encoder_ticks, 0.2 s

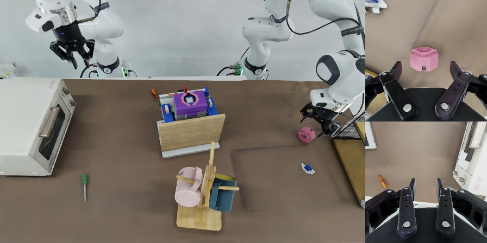R joints 2 -28 3 -121 1 94 -1, 401 -367 344, 0 0 -100, 12 -99 0, 36. L joints -14 0 20 -131 -3 131 71, 498 536 87, -2 -3 -100, -83 -56 3, 85. Camera 1031 -35 884, -58 3 -81, 1 100 2
2068,1730,2081,670,2062,3116,2041,36,1894,2046,2280,560,2015,3537,2852,85

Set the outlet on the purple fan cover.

2068,1730,2081,670,2062,3116,2041,37,1899,2057,2274,572,2012,3535,2853,84
